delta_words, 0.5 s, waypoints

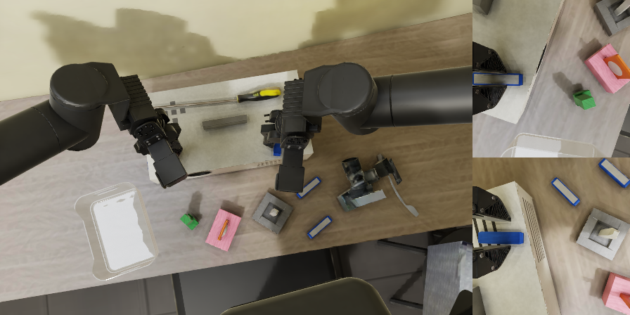R 93 877 182, 0 100 0, -99 0 10, 33. L -145 873 154, 8 99 -15, -88 -1 -48, 17. Camera 990, 0 99 17, 100 0 0

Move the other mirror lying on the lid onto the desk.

R down 3 near 1 tipaway 0 close 1 L up 29 away 1 tipright 1 close 17
